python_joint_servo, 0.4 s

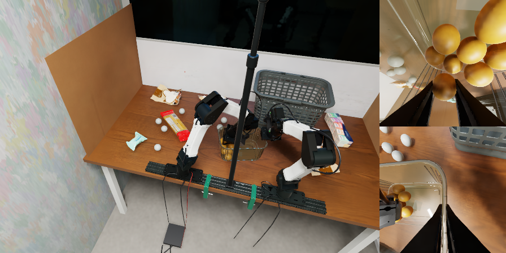R joints 20 71 41 -29 -5 7, 282 -136 122, 47 25 -85, 27 -95 -13, 7. L joints -50 110 74 -66 -23 33, 246 74 75, 18 42 -89, -97 -5 -22, 34. Camera -691 41 1022, 71 18 -68, 25 -97 0
right.servo_j([0.346, 1.230, 0.716, -0.498, -0.082, 0.121])
right.gripper.move(0.007)
left.servo_j([-0.866, 1.926, 1.285, -1.158, -0.409, 0.579])
left.gripper.move(0.034)

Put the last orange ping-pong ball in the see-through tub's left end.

right.servo_j([0.348, 1.236, 0.717, -0.511, -0.080, 0.121])
right.gripper.move(0.000)
left.servo_j([-0.841, 1.949, 1.285, -1.103, -0.407, 0.596])
left.gripper.move(0.027)
